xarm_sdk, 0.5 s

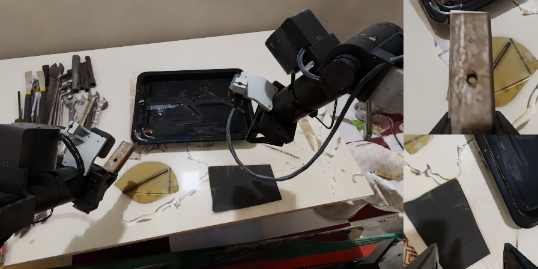R 297 -131 198, 22 35 -91, 85 -52 0, 47. L 278 182 140, 47 -36 -81, -58 -82 2, 30. Camera 48 28 614, 52 -10 -85, -18 -98 1
right.set_servo_cartesian([297.0, -130.7, 198.0, 179.8, -24.0, 58.6])
right.set_gripper_position(404)
left.set_servo_cartesian([278.1, 181.8, 140.1, 178.3, -36.3, -34.2])
left.set_gripper_position(257)

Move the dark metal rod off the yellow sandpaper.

right.set_servo_cartesian([306.7, -62.8, 179.4, 179.6, -25.7, 76.4])
right.set_gripper_position(396)
left.set_servo_cartesian([293.9, 261.9, 159.7, 179.7, -38.9, -18.0])
left.set_gripper_position(0)
